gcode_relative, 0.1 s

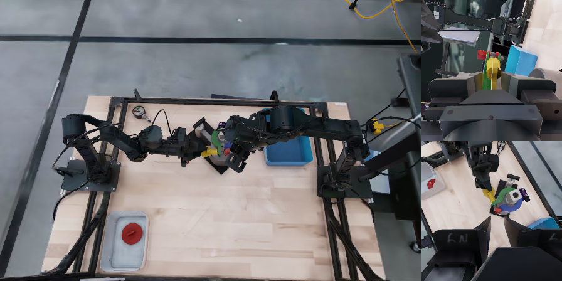R 31 -52 282, 20 37 -91, 89 -46 1, 22. L 60 53 171, -6 -100 -1, -18 2 -98, 22. Camera -297 23 1031, 42 1 -91, 3 -100 1

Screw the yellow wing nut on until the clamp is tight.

T1 G91 G1 X0.0 Y0.0 Z0.0 A0.0 B0.0 C0.0 S21.7
T2 G91 G1 X0.1 Y-0.3 Z-0.1 A0.0 B0.0 C0.0 S0.0
